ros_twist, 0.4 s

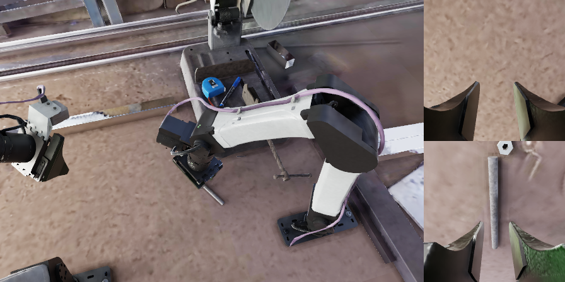R 182 -55 34, 20 11 -97, 49 -87 0, 33. L 249 270 166, 35 -44 -83, -76 -65 2, 44. Camera -125 5 717, 52 -14 -84, -26 -97 0

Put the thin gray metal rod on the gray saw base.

right_twist: {linear: {x: 0.000, y: 0.000, z: -0.019}, angular: {x: 0.00, y: 0.00, z: 0.00}}
right_gripper: {position: 0.033}
left_twist: {linear: {x: 0.000, y: 0.000, z: 0.000}, angular: {x: 0.00, y: 0.00, z: 0.00}}
left_gripper: {position: 0.044}
